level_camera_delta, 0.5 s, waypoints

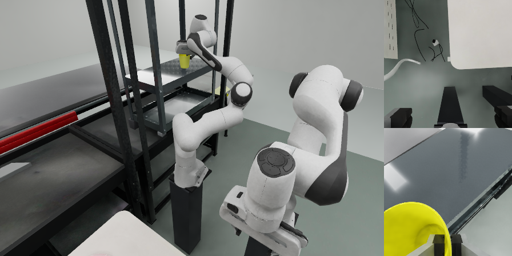R -17 361 1408, -23 88 42, 96 13 25, 6. L 164 553 304, 1 100 0, -79 1 61, 78. Camera 861, 0 54 84, 100 0 0

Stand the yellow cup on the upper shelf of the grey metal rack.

R462531570500500500494
